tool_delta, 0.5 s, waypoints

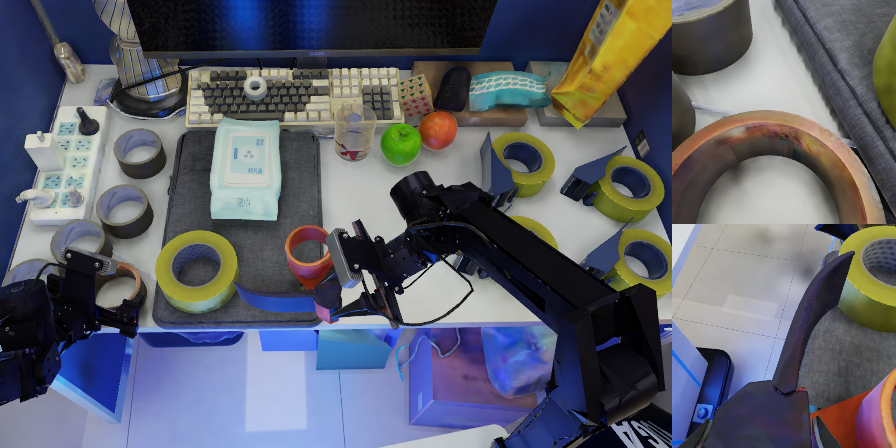R 40 719 306, -77 57 -27, -30 4 95, 44. L -313 830 356, 27 60 75, 95 -3 -31, 87. Camera 858, 5 86 51, 100 -6 0

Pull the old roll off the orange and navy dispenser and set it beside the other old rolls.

R500500500500500500456 L506496481504500500501
